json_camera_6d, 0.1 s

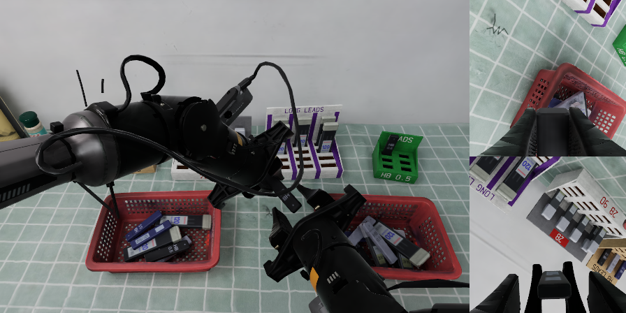R 81 68 442, -18 -37 91, -69 71 15, 40. L 55 34 483, 50 31 81, 68 -72 -15, 17. Camera 553, -2 -68 -73
{"right": {"position": [0.081, 0.068, 0.442], "rotation": [0.702, 0.601, 0.383, -0.688, 0.711, 0.145], "gripper": 0.040}, "left": {"position": [0.055, 0.034, 0.483], "rotation": [-0.534, -0.620, 0.574, 0.679, -0.720, -0.146], "gripper": 0.017}}

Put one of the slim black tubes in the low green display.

{"right": {"position": [0.085, 0.069, 0.443], "rotation": [0.714, 0.592, 0.374, -0.678, 0.719, 0.157], "gripper": 0.000}, "left": {"position": [0.055, 0.034, 0.483], "rotation": [-0.535, -0.619, 0.575, 0.678, -0.721, -0.146], "gripper": 0.000}}
